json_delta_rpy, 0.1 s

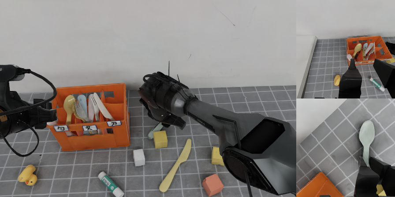R 467 0 14, 29 -10 -95, -62 -78 -11, 20. L 345 273 233, 73 -5 -68, -7 -100 0, 45. Camera 26 31 621, 66 2 -75, 0 -100 -3

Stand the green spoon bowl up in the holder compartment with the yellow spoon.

{"right": {"position": {"x": -0.1, "y": 0.2, "z": 0.3}, "rotation": {"roll": 0.1, "pitch": -0.1, "yaw": 0.0}, "grip": 0.00}}
